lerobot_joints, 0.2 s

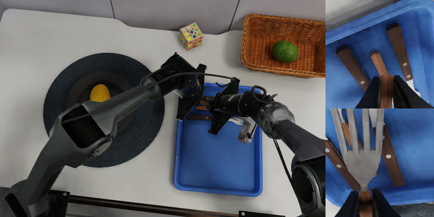R joints 18 102 -50 27 24 104, 326 -133 76, 27 32 -91, -93 32 -16, 10. L joints -47 129 -107 -9 57 -112, 343 -81 77, 9 -25 -96, 94 -31 17, 12. Camera 11 -20 956, 32 3 -95, 10 -99 0
{"right_j1.pos": 18.0, "right_j2.pos": 101.7, "right_j3.pos": -50.2, "right_j4.pos": 27.3, "right_j5.pos": 23.5, "right_j6.pos": 104.0, "right_grip.pos": 10, "left_j1.pos": -47.4, "left_j2.pos": 129.4, "left_j3.pos": -107.4, "left_j4.pos": -9.4, "left_j5.pos": 56.9, "left_j6.pos": -111.7, "left_grip.pos": 12}

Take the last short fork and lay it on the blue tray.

{"right_j1.pos": 18.0, "right_j2.pos": 101.7, "right_j3.pos": -50.2, "right_j4.pos": 27.4, "right_j5.pos": 23.5, "right_j6.pos": 103.9, "right_grip.pos": 0, "left_j1.pos": -47.4, "left_j2.pos": 129.4, "left_j3.pos": -107.4, "left_j4.pos": -9.4, "left_j5.pos": 56.9, "left_j6.pos": -111.7, "left_grip.pos": 0}
